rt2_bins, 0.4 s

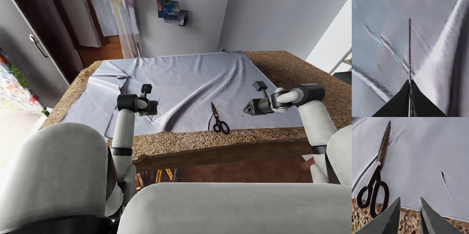R 538 -285 113, 56 25 -79, 23 -96 -14, 23. L 582 172 76, 65 -25 -71, -19 -97 17, 2. Base. Camera 64 59 551, 70 0 -72, 0 -100 1

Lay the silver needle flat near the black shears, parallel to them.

0 128 128 128 128 128 128 187 130 89 130 122 128 137 255 128 128 128
